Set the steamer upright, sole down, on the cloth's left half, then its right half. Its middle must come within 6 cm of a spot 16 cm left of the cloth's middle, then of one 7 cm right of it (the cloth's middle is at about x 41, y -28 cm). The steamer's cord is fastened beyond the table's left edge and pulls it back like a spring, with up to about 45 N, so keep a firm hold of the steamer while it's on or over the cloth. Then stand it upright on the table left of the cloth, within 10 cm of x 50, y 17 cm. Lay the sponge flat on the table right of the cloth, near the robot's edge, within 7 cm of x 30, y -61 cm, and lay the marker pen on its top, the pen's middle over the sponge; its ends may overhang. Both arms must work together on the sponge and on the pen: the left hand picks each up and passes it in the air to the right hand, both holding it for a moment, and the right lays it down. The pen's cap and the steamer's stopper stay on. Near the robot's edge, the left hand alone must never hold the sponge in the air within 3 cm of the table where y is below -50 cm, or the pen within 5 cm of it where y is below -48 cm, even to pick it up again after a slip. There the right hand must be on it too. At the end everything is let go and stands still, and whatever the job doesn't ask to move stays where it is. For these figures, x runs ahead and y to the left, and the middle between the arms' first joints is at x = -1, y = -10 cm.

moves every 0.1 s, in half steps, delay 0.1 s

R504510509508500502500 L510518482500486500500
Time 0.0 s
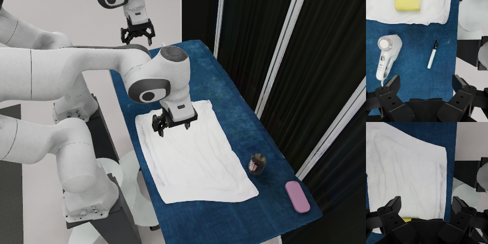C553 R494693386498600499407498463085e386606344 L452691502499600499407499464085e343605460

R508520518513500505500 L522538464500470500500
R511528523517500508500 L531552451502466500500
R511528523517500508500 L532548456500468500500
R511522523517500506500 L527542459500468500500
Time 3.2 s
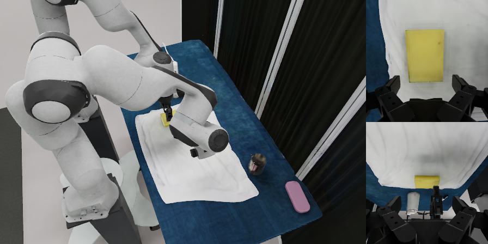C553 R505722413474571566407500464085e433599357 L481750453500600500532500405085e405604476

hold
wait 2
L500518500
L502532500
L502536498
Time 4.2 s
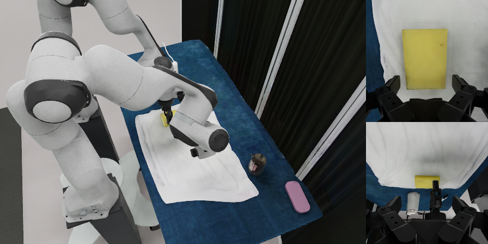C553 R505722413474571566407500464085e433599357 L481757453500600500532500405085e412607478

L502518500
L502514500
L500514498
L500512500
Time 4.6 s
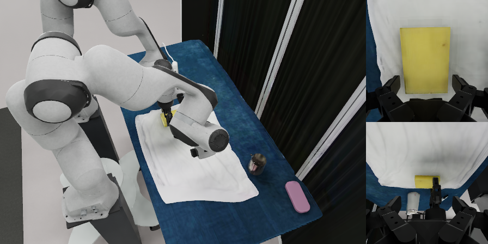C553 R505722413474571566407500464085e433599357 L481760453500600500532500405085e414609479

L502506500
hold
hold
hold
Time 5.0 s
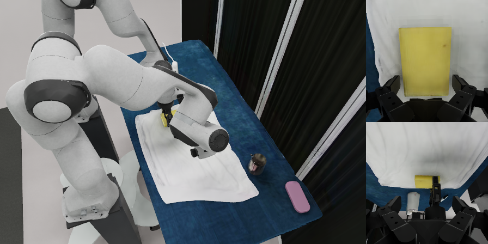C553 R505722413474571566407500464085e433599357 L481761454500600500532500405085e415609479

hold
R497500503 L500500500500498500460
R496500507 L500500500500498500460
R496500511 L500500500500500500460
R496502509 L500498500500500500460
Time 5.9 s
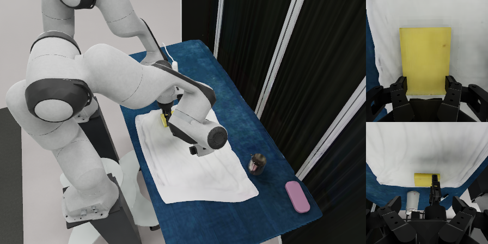C553 R504723416474571566407500463085e433599357 L482760453500600500528500404056e414608479

R496500509 L500468502500536500490
R494500509 L500470502500536500490
R494500511 L500472500500536500490
R494500509 L500472498500536502490
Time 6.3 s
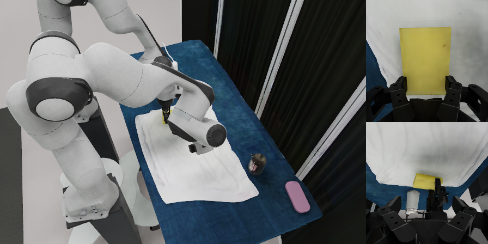C553 R503723418474571566407500463085e433599358 L482754453501600500500500400056e409606478

R496500509 L502470498500534502490
R494500509 L505472497500534500490
R494500509 L507472497500536500490
R494500509 L505474497500536500490
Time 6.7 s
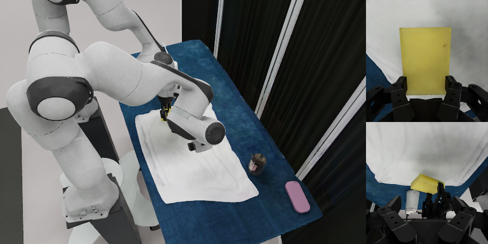C553 R503723420474571566407500463085e433599358 L483748452500600500472500404056e405604476

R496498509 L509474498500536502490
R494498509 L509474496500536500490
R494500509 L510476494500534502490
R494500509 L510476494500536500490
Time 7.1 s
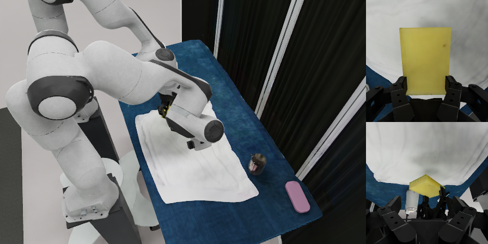C553 R502723422474571566407500463085e432599358 L485743451500600500447500415056e401603474

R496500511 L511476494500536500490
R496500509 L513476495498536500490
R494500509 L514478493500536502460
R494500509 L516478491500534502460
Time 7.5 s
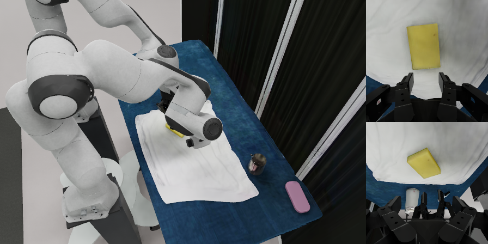C553 R501723424474571566407500463085e432599359 L488738449500600500425500433033e400602473

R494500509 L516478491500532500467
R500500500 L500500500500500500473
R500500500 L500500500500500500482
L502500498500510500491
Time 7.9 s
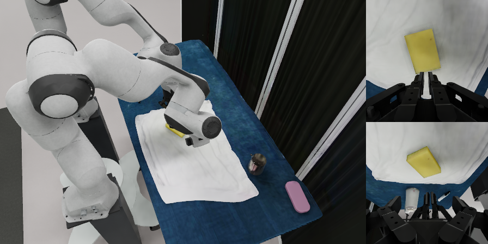C553 R501723425474571566407500464085e432599359 L489736448500600501419500442001e399602473

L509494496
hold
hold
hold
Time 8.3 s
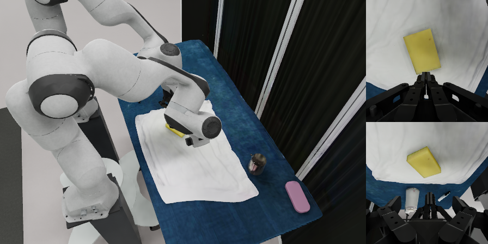C553 R501723425474571566407500464085e432599359 L489736448500600500418500443001e399602473

hold
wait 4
R503500497 L500514500500492500540
R503498495 L500528498500484500540
R506498493 L500538498500482500540
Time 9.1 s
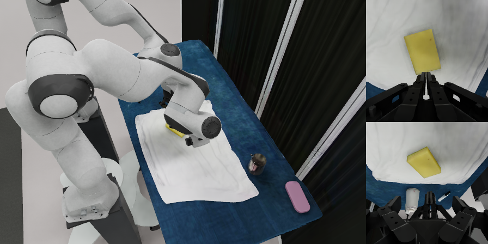C553 R501723425474571566407500464085e432599359 L490738448500600500421500438013e402603474

R506498493 L500534498500482500540
R506498493 L502530500502482500540
R506498493 L502532498502480500540
R506500493 L503534497502482500540
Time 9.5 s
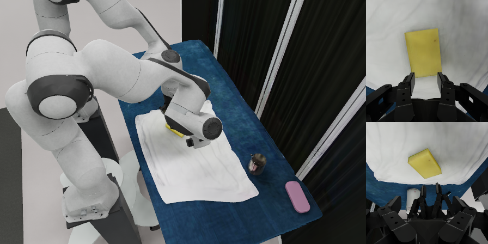C553 R502723424475571566407500464085e432599359 L489745448499600499431499427047e408605478

R506500493 L502534498500484498538
R506500493 L502532500500490498530
R506500493 L500534500502498498521
R505500497 L500520500502500500512
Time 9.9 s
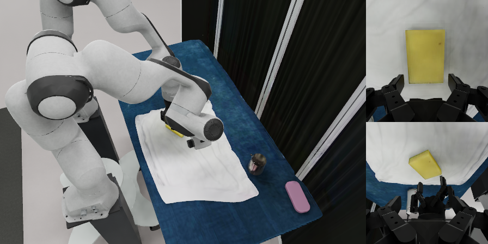C553 R503722423475571566407500464085e432599358 L489753448499600500437499423082e414608480

R505500497 L502516498
R505500497 L503516503
R503500495 L500522500
R503502495 L502514498
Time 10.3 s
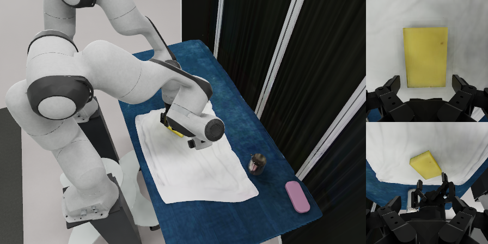C553 R503722422475571566407500464085e432599358 L489757447499600499437499423085e417610481

R503500497 L502508500
R503500497 L502510500
R503500497 L500514500
R503500497 L502516500
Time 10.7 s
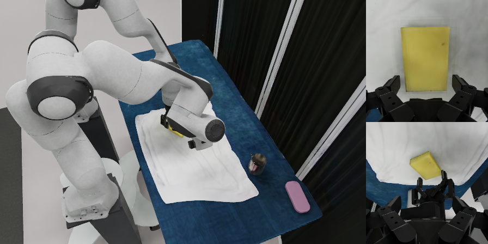C553 R504722421475571566407500464085e432599358 L489759447499600499437499423085e419612481

R505500497 L502512500
R502500498 L500508498
R502502498
hold
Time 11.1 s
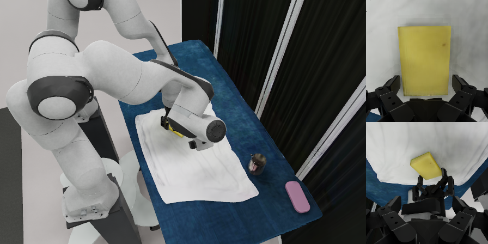C553 R504722421474571566407500464085e433599358 L490761447499600500437499423085e421613481

hold
hold
hold
R500500500 L500498500500500500460
R500500502 L500498500500500500460
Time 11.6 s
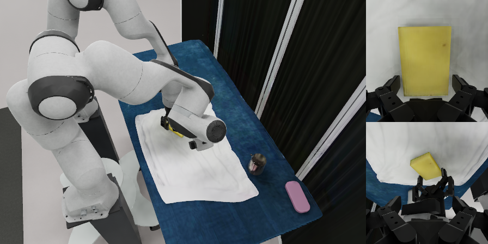C553 R504722421474571566407500464085e433599359 L490761447499600500437499423082e421613481

R499502504 L500498500500500500460
R499502504 L500498502500500500460
R499502504 L500498502500500500460
L500498500500500500460
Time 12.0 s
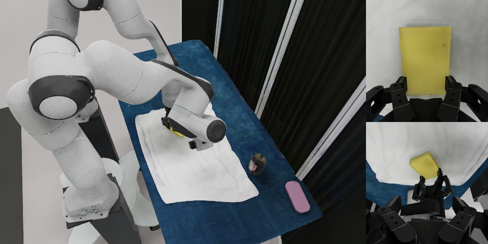C553 R504722421474571566407499464085e433599359 L490761447500600500437500423056e420612481

R499502504 L500476500500512500460
R499502506 L500452500500524500460
R499502506 L500436500500526500490
R499502504 L498440498500526502490
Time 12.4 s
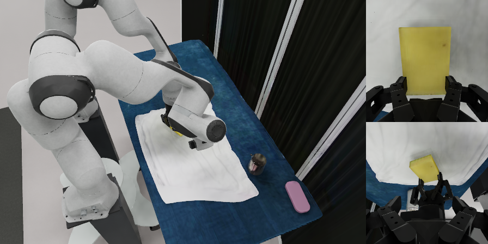C553 R504722422474571566407500463085e433599359 L491752447501600500426501432056e416610480

L502446492500526502490
R499502504 L506446493500526502490
R499502504 L505466497500516500490
L503474495500514502490
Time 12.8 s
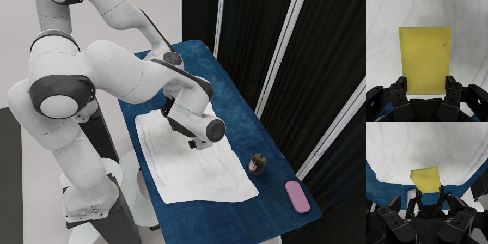C553 R504723422474571566407500464085e433599359 L492742446501600501416501446056e408605478

R500502502 L506474493498518502490
L510464492500516502490
L503478497500508500490
L501488494500506502490
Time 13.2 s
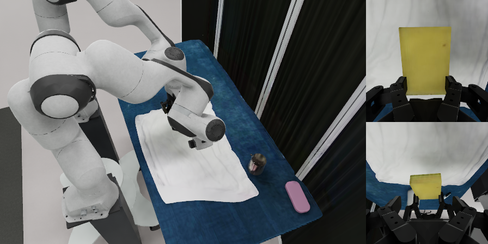C553 R504723423474571566407500464085e433599359 L494737444501600501411501455056e405604476

L503490497498508502490
L507482495500508502490
L503484495500508500490
L501486496500508500490
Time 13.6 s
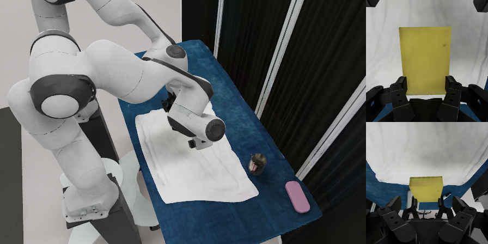C553 R504723423474571566407500464085e433599359 L495734443500600500408500460056e404604475

R500500502 L501488496500506502490
L502488498500506502490
L503490497
L498496500
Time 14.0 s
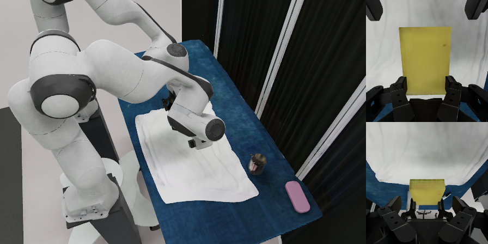C553 R503723423474571566407500464085e433599359 L496732443500600500407500464056e404603475

L496500501
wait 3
R496514511
R491524521
R491530525
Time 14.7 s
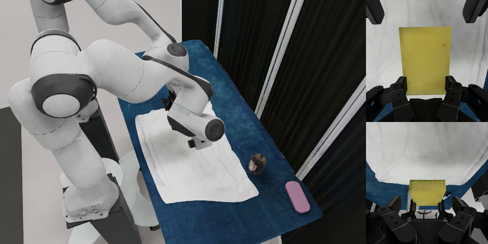C553 R502725425474571566407499464085e434600360 L496732443500600500407500464056e403603475

R497514514
R498506508
R498508510
R495512513
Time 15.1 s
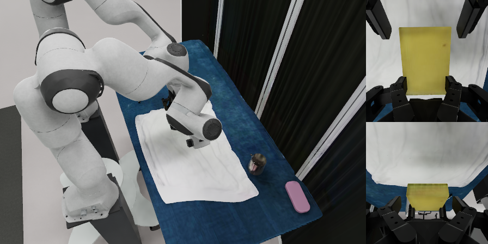C553 R501728427474571566407500464085e436600363 L496732443500600500407500464056e403603475

R497514512
R498510510
R498508510
R497510512
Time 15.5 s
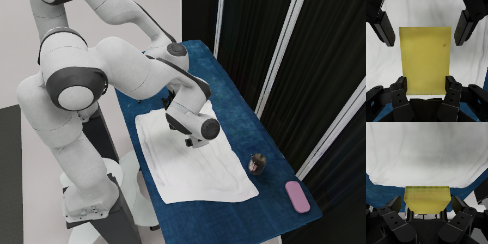C553 R501731429474571566407499464085e438601365 L496732443500600500407500464056e403603475

R500506508
hold
hold
hold
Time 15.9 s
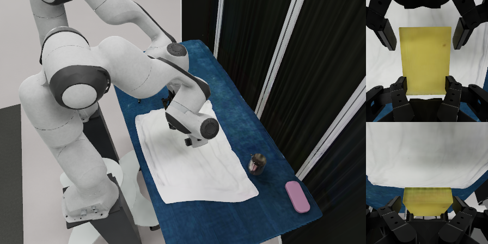C553 R500731430474571566407500464085e438601366 L496732443500600500407500464056e403603475

hold
R500498500500500500474
R500498500500500500474
R500498498500500500478
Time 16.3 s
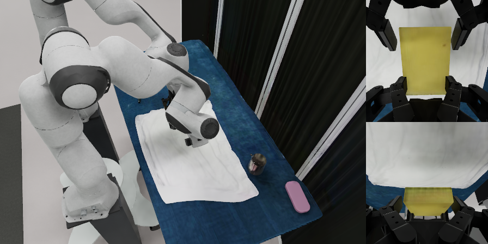C553 R501731430474571566407500464073e438601366 L496732443500600500407500464056e403603475

R498498498500500500486
R498498498500500500495
hold
hold
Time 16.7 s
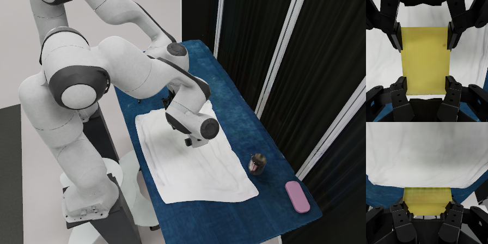C553 R500731430474571566407500464059e438601366 L496732443500600500407500464056e403603475

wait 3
R502500500500500500460 L500500500500500500529
R502500502500500500460 L500500500500500500529
R502500502500500500460 L500498498500500500529
R500500502500500500460 L500498500500500500522
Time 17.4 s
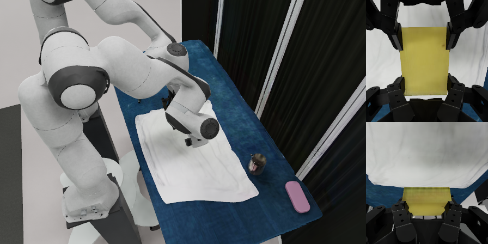C553 R501731430474571566407500464056e438601365 L496732442500600500407500464071e403603474

R504502472500500500460 L501482504500502500514
R508502444 L503468507500504500505
R508500426 L500462520500506500500
R505498431 L498470530
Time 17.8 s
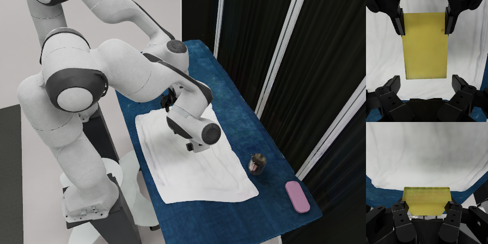C553 R503731420475571566407500464056e438601363 L496727444500600500406500467085e399602472

R505500438 L497486540500506500500
R506502436 L499494541500508500500
R507500432 L499500543500506500500
R506498434 L499502545500506500500
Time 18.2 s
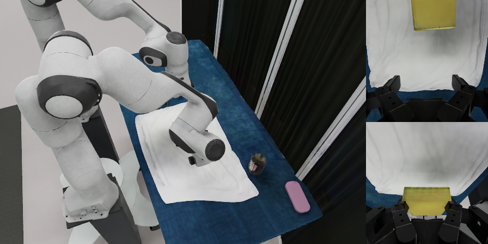C553 R504731407475571566407500464056e438600359 L495725452500600500404500471085e396601470

R506498436 L499504543
R508498436 L499506541498504500500
R508500434 L499506543500506498500
R508502434 L499506545
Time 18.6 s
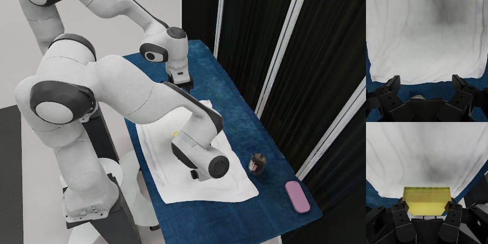C553 R506731393475571566407501464056e439600356 L494726460499600500403499474085e395600471

R508502434 L499504543500504498500
R510502437 L499504543500506500500
R510500435 L499506545
R508502434 L499506543500504500500
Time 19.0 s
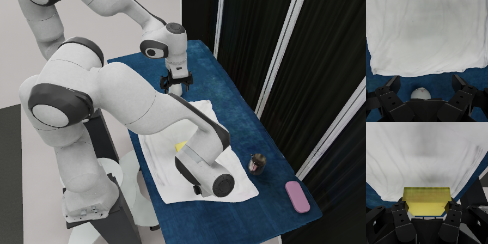C553 R509731379475571566407500464056e441601355 L494727469499600500403499477085e394600472

R508502434 L499506541500506500500
R508502434 L499506543500506498500
R508500434 L499508545
R508500434 L499508545500504500500
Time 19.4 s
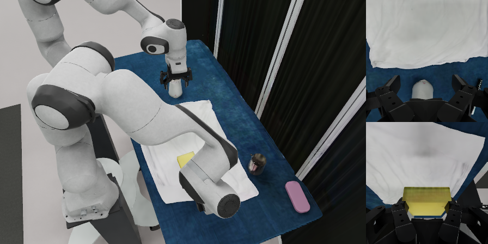C553 R510731364475571566407500464056e446603353 L493728477500600500402500480085e394600474

R508500436 L501506543500506500500
R510502437 L501506541
R510502435 L501508543500504500500
R510500435 L499508545500506500500
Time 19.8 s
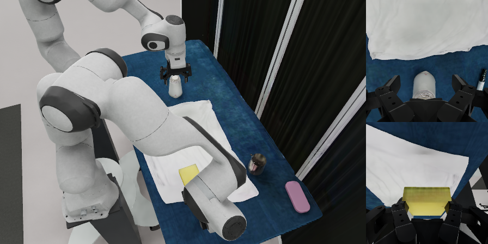C553 R513731351475571566407500464056e451605352 L492729485500600500401500484085e395600476

R508502434 L500508545500506500500
R508502434 L501506543
R508510436 L501508543500504500500
R507516438 L501508543500506498500
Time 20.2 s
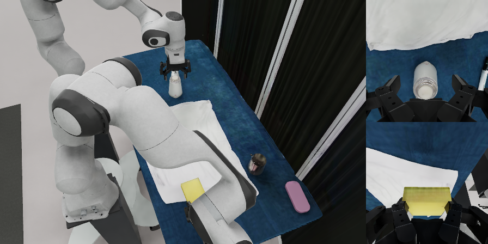C553 R515732336475571566407500464056e459609350 L492730494499600500401499487085e396601478

R506530444 L501508543500506498500
R505540448 L501508543
R505552458 L499508543500504500500
R503556466 L500508545500506500500
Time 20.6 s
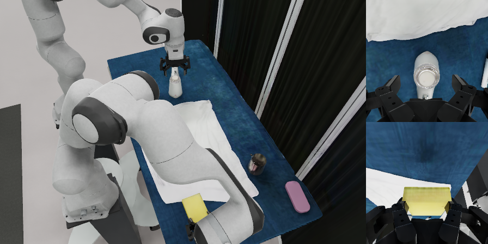C553 R515740325475571565407500464056e468615348 L491731502500600500400500490085e397601481

R503560476 L500508545500506500500
R502560480 L501506541
R502538490 L502506527
R502530490 L501504523500504500500
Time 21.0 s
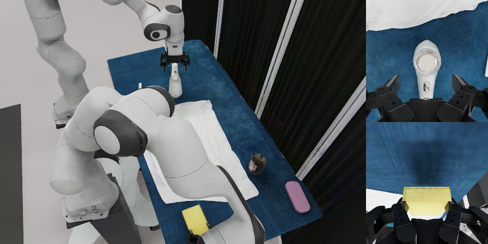C553 R515751321474571566407500464056e476623345 L491732509500600500400500493085e398602484

R504526491 L502504521
R500536490 L500504527
R498534491 L499506522500502500500
R501518496 L501504515
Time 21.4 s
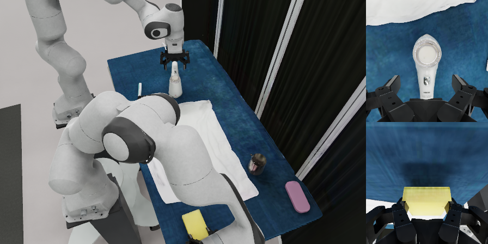C553 R515757319474571566407500464056e479626344 L491733513500600499400500495085e398602485

R502508498 L501504515
R502510500 L500504518500502500500
R500514500 L500506520
R500514500 L502504521500504500500
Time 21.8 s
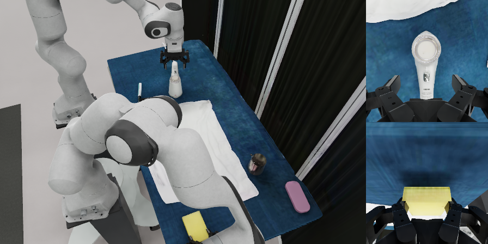C553 R515759318474571566407500464056e480628343 L491733515500600499400500496085e398603486

R500512500 L502504519
R502510500 L501504516
R500508500 L499504512
R500504500 L501502506
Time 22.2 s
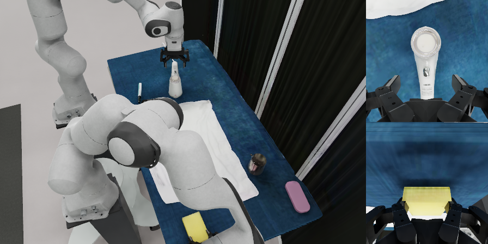C553 R515760318474571566407500464056e481629343 L491733518500600499400500497085e399603488

L501502504
L501502504
L501502504
L501502504
L501502504
L501502504
L501502504
hold
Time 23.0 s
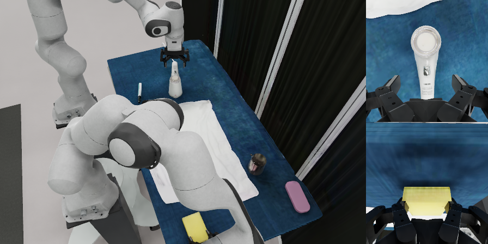C553 R515760318474571566407500464056e481629342 L491733518500600499400500497085e399603488

hold
hold
hold
R500500500500502500529
R500500500500502500529
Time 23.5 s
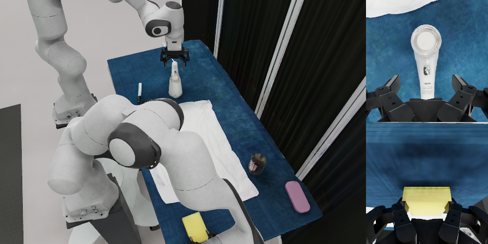C553 R516760318475571566407500464056e481629342 L491733518500600499400500497085e399603488

R500500500500500500529
R498500502500500500522
R500470502500500500513
R500442500500502500505
